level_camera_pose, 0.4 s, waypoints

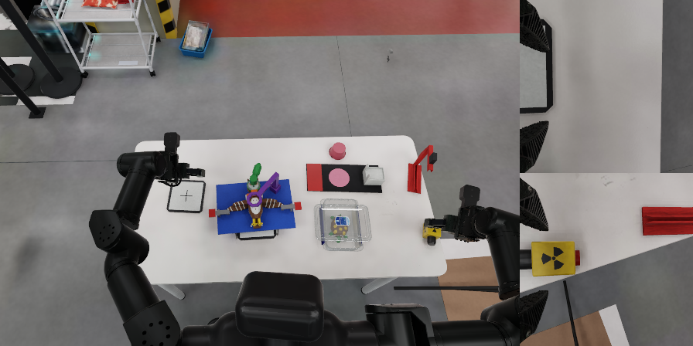R 651 1206 393, 8 96 27, 96 -1 -28, 71. L -261 1221 613, 17 92 36, 98 -17 -6, 80. Camera 1280, 0 89 45, 100 -1 0
R663801348508596527596499472071 L435805403517592536598483494080

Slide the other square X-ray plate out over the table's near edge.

R663801348508596527596499472072 L432811406509593536600493494080
